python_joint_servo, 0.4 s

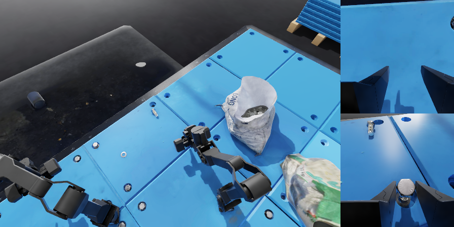R joints 21 84 24 24 1 0, 339 -125 47, 76 27 -59, 34 -94 1, 23. L joints 62 89 73 -68 0 26, 137 508 126, 5 10 -99, 59 -81 -6, 44. Camera -101 -13 944, 54 -4 -84, -10 -99 -2
right.servo_j([0.360, 1.465, 0.417, 0.420, 0.017, 0.007])
right.gripper.move(0.023)
left.servo_j([1.076, 1.547, 1.273, -1.184, -0.004, 0.450])
left.gripper.move(0.044)

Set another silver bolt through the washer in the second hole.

right.servo_j([0.368, 1.492, 0.403, 0.459, 0.027, 0.010])
right.gripper.move(0.000)
